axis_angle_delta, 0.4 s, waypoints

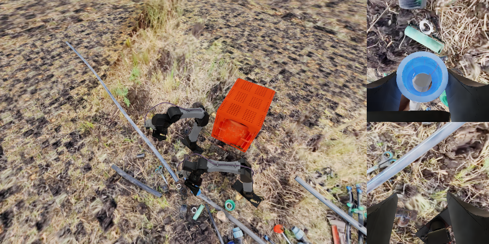R 230 -390 304, 44 -38 -81, -64 -77 2, 68. L 287 18 144, 52 14 -85, -78 -34 -53, 52. Camera 557 176 1324, -42 -42 -81, -71 70 0

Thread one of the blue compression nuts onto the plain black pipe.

right position: 0.0 0.0 0.0; gripper: 6.8
left position: 0.2 0.7 -0.5; rotation: 0.99 0.12 0.01 9.9; gripper: 1.1
